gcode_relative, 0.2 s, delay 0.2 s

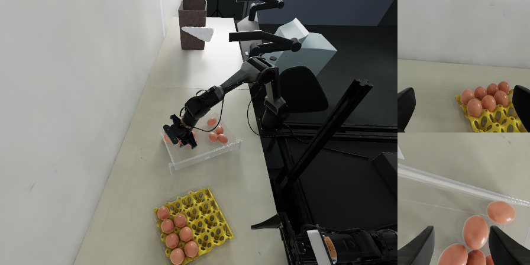R 440 -110 111, 36 -11 -93, 61 -72 33, 52. L 185 309 224, 99 8 -12, 9 -99 5, 98. Camera 330 399 736, 3 -66 -75, -100 -5 0

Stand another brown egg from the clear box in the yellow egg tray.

T1 G91 G1 X2.1 Y-7.8 Z-3.1 A-1.4 B1.6 C-1.0 S52.1
